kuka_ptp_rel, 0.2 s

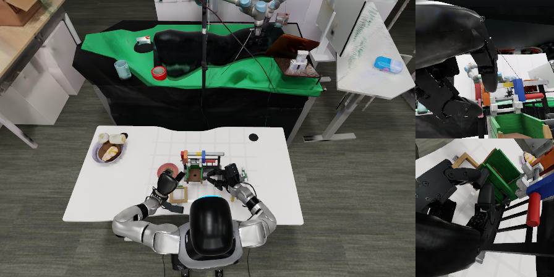R joints -20 -35 34 0 58 26 -19, 312 -18 140, 5 100 2, 93 -4 -36, 11, tips -8 79 125, 2 100 124, -44 50 62. L joints -37 69 -79 -11 27 14 70, 300 107 191, 64 -46 -61, -21 66 -72, 25, tips -15 -70 126, -14 -105 125, -52 -47 58. Camera -146 11 1138, 57 -3 -82, -7 -100 -1

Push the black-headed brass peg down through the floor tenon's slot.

R: PTP_REL {A1 -0.02, A2 0.12, A3 -0.17, A4 0.06, A5 -0.11, A6 0.18, A7 0.02}
R: GRIP(0.0)
L: GRIP(30.7)
